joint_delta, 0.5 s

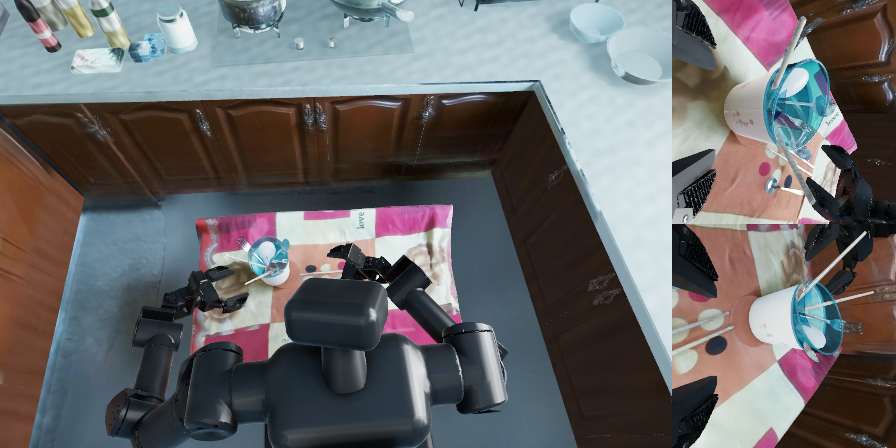R joints -10 -22 35 -97 -4 23 36, 419 44 81, 32 79 -52, 92 -38 -1, 82. L joints 10 44 -3 -82 18 -6 -56, 392 296 80, 44 -73 -52, -85 -52 0, 82. Camera -87 8 1336, 47 -2 -88, -8 -100 -2

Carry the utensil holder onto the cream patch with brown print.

R384568561683517405578500 L346468430677466407391500
